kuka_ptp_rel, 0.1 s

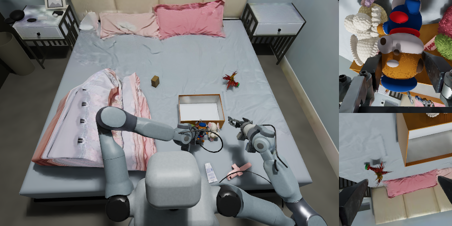R joints -120 21 107 131 -53 47 -41, 442 -389 211, 80 7 -59, 4 98 18, 90. L joints 121 83 -92 -113 16 11 38, 429 -199 105, 47 -49 -73, 43 86 -29, 48. Camera -92 5 1153, 53 -1 -85, -4 -100 -2

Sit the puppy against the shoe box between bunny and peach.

R: GRIP(90.3)
L: PTP_REL {A1 0.17, A2 0.13, A3 0.40, A4 0.18, A5 0.89, A6 -0.02, A7 -0.46}
L: GRIP(4.2)
